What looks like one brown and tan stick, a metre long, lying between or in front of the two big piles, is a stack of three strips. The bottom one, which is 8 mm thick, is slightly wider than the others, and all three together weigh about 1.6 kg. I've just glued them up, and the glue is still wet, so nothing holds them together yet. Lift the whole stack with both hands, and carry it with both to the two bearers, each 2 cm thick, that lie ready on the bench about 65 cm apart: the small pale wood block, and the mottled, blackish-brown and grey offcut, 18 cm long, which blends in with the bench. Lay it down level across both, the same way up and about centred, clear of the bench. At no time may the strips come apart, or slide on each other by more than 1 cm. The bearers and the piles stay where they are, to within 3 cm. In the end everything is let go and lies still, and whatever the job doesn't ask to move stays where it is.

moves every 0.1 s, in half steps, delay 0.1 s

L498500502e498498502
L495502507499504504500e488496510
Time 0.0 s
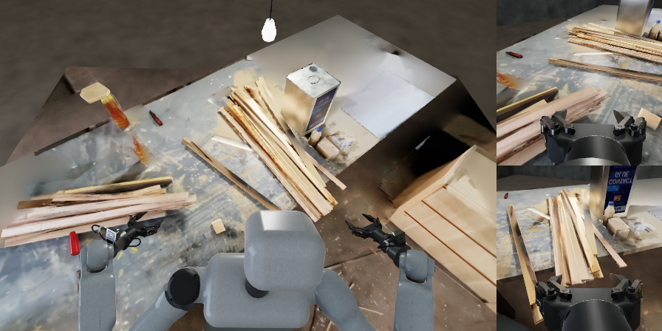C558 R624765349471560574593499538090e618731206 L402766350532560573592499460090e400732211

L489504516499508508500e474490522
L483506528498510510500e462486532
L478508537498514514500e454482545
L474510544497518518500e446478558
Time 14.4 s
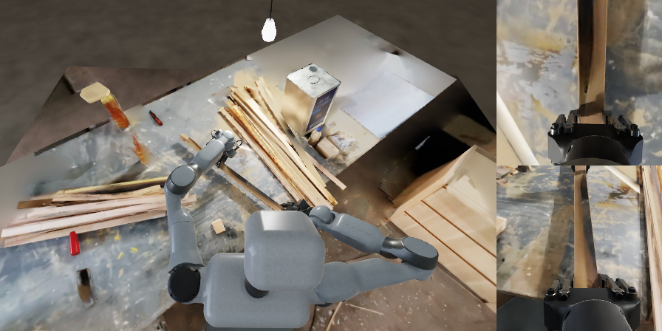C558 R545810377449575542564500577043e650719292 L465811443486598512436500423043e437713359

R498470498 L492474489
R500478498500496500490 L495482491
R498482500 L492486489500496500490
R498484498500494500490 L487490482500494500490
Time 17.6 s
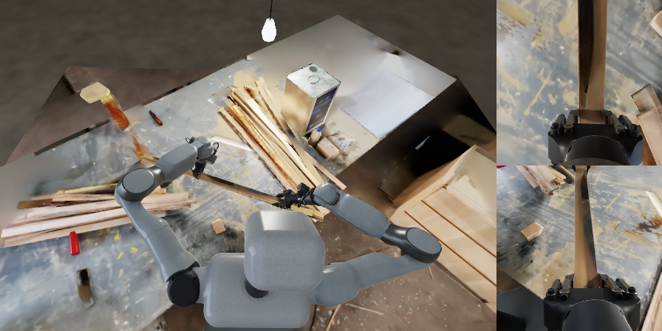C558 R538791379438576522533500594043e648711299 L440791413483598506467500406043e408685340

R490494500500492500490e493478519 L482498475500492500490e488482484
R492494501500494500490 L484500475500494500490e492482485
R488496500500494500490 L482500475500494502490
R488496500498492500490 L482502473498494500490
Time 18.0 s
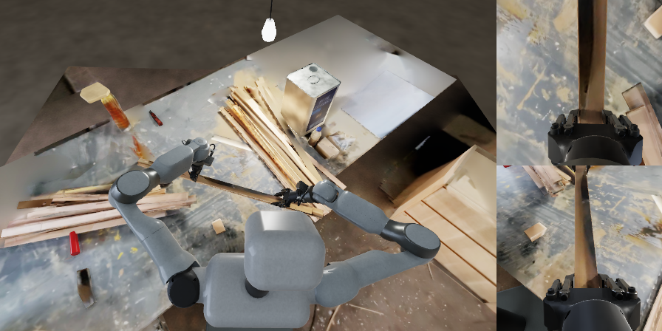C558 R536790379437575519528499596043e647708302 L437790409483598506471500404043e406682337

R488496500498492500490 L483502471498492500490
R488496500500492500490 L482500473500492500490
R488496498500492502490 L484500473500494500490
R488496498500492502490 L482500473500494500490
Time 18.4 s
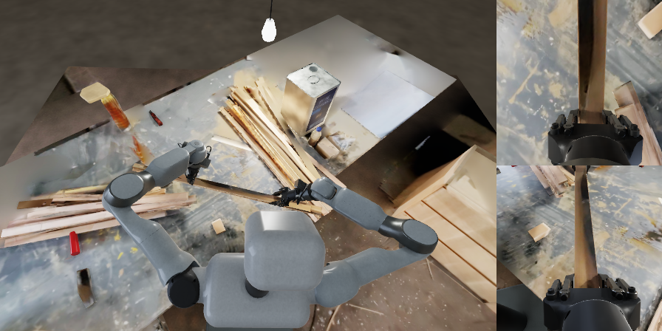C558 R534789379437576516524500597043e646707305 L434790405483598504476500403043e403682333

R486496500500494500490e489478518 L482500473500494500490e493484483
R488498498500494500490e489476518 L484502475500494500490e496482485
R488498498498494500490 L484502475498494502490
R488498498498492500490 L484502473498494500490
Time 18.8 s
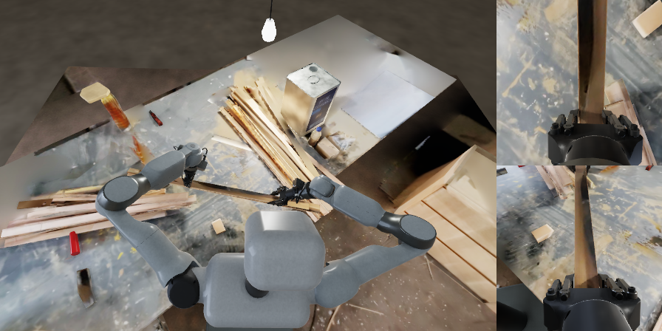C558 R532789379435575513519500598043e644704309 L430789400482598504480500402043e400679329

R486498498500492500490 L483504471498492500490
R486498498500492500490 L483504471500492500490
R484500497498492500490 L483504471500494500490
R484498497498492500490 L483502471500494500490e491486480
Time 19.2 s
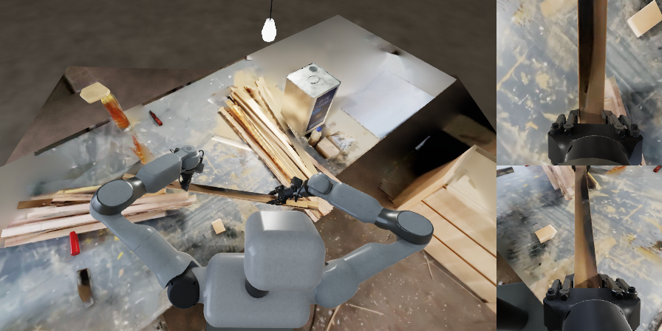C558 R529788379435576510514500599043e642703312 L427789395483598503485500401043e397678325

R484500497500494500490 L482502473500494502490e497484483
R487500496500494502490 L484502477500494502490
R487502496498494502490 L486504475498494500490
R484500497498494500490e487484520 L484504473498494500490
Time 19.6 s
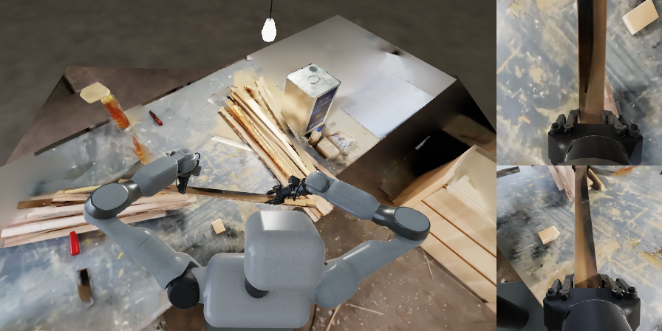C558 R527788379435575507510500600043e641701315 L424788390482598502490500401043e395676321

R483502495498494500490e484484522 L483504471500494500490
R485502495500492500490 L483504471500494500490
R485502495498492500490 L484506471498494500490e495486481
R484502497498494500490 L484506471498494500490e499484482
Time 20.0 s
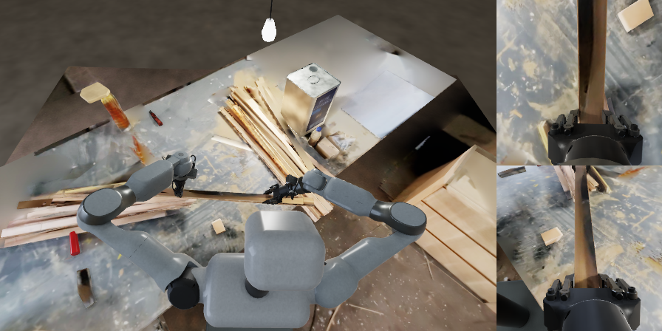C558 R524788379434575504505500600043e638699318 L420788385482598501494500400043e392676317

R483502495498494500490 L483504471500494502490
R485502495500494500490 L486504473500494500490
R485502495500494500490 L486504473500494500490
R483502495498494500490 L484504473500494500490
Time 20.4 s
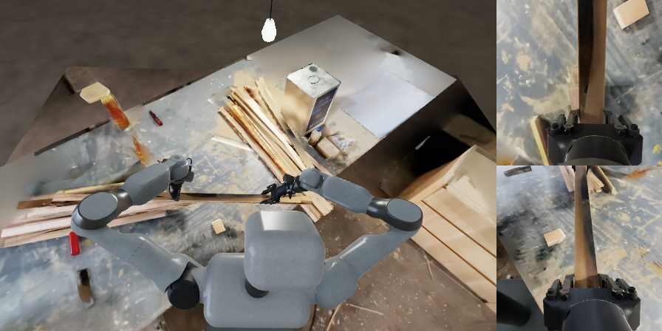C558 R521788379435576501502500600043e636698321 L417788381482598501498500400043e391675313

R483502495498494502490 L483506471498494500490e497488481
R483502495498494502490 L484506471498494500490e501484482
R481502495498494500490 L483504471500494502490
R481502495498494500490 L483504471500494502490
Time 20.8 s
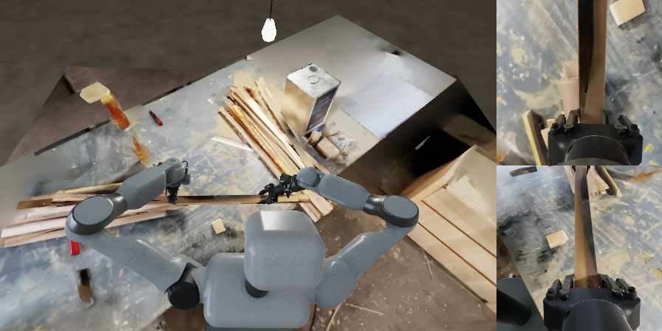C558 R517788378434575498497500600043e634698325 L414788376482598500503500400043e389673309

R481502495498494500490 L484506471498494500490
R485502495498494502490 L486504473
R483502493500494502490 L486504473498494500490e503482482
R481502493500494500490 L484506471e507478483
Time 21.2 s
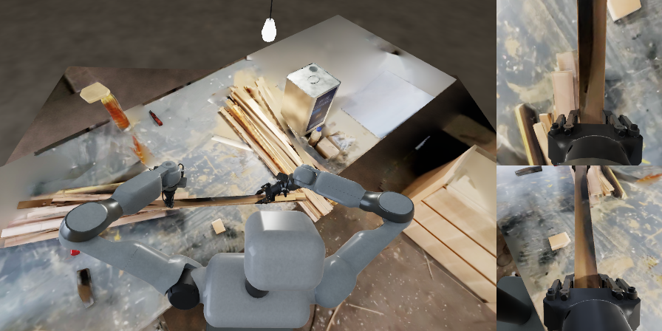C558 R514788378435575495493500600043e631697328 L411788371482598499507500400043e387673304

R479500492498494500490 L481504468500494502490
R479502492498494500490 L483506469500494500490
R481502493498494500490 L484506471500494500490
R481502493498494500490 L484504471498494500490e505482483
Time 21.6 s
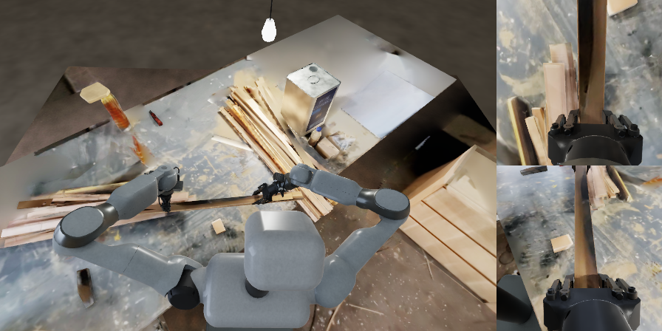C558 R511787377435576493489499599043e629697330 L408788367482598499510500401043e386671300

R479502492498494502490 L483504471498494500490e510474486
R481502493 L484504473
R481502491498496500490 L484506473500496502490
R479502491498494500490 L484506471500494502490
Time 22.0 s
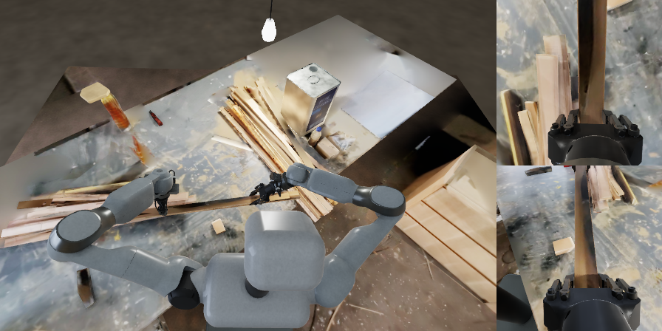C558 R507788376435575490485500599043e626697333 L404788362483598498515500401043e387667295

R477502492 L483506471e510478486
R479504491498494500490 L483506471498496500490e516470488
R477502490 L483504471498494500490
R477502490498494500490 L483506469498494500490
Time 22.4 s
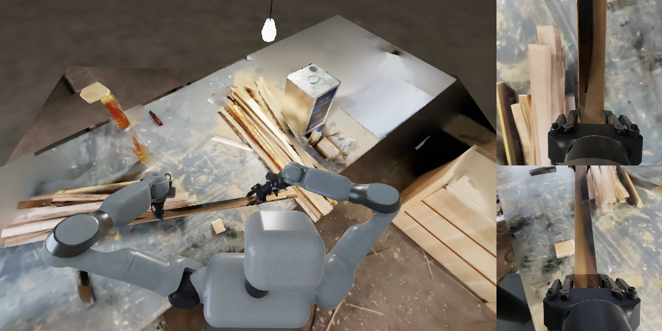C558 R503788375436576488481500598043e623696336 L401788357482598497518500402043e388664291

R479504491498494502490 L483506469498494500490
R481504491 L486506473e517474493
R481504491498496500490 L486506473500496502490e525466498
R478502488500494500490 L483504471500496502490
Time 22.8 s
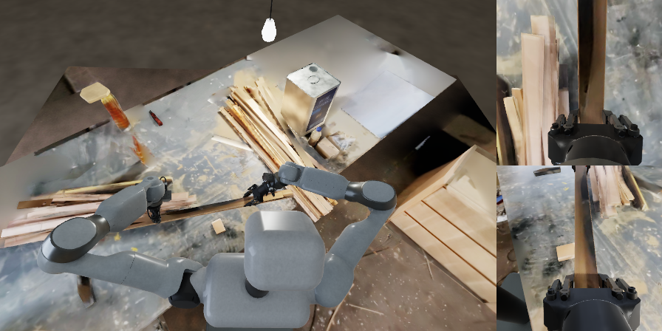C558 R499788374436575486478500598043e620696339 L398788352483598497522500402043e389662288

R476502488 L481506468498496500490
R478504488498496500490 L483508471498496500490
R478504488498494500490 L483508469498494500490e519476497
R478504488498494500490 L483508469e524470500
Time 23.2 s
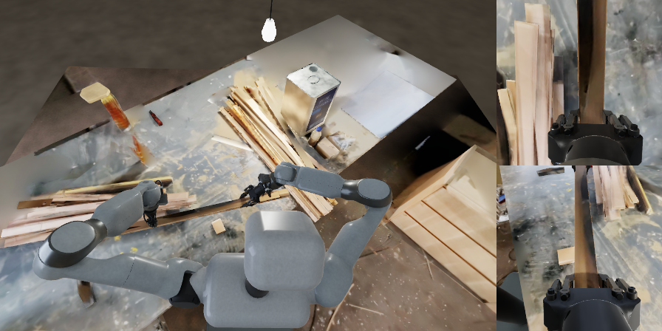C558 R495788373437576484475499597043e617696341 L395789347483598496525500403043e391659284

R476504488 L481506468498496502490
R480504487498496502490 L484506471498496502490
R480504487498496502490 L484506471498496502490
R478504488498496500490 L483508471500496500490e517482497
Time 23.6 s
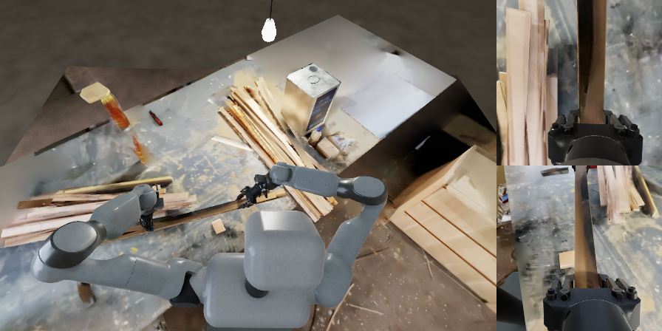C558 R491789371437576482472500596043e614696344 L392789343483598495527500404043e394655283

R474504488498496500490 L481508470500496500490e518480499
R474506486498496500490 L481508468498494502490
R476506486498496500490 L483508469
R476506484498496500490 L483508469498496500490
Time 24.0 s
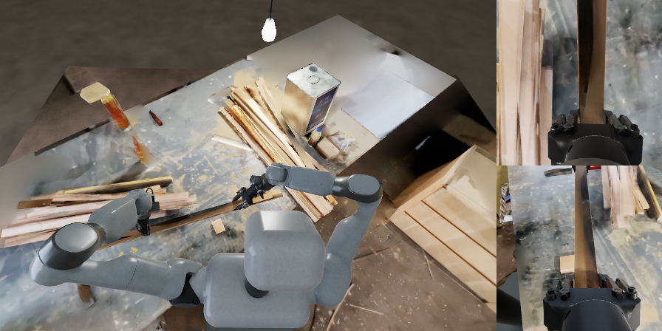C558 R487789369438576480469499595043e610697346 L388790338483598495530501405043e396653281

R476506486498496502490 L483508471498496500490
R480506487 L484508473e512488500
R478506486498496500490 L484508471498496500490e514486502
R476506484 L483508469
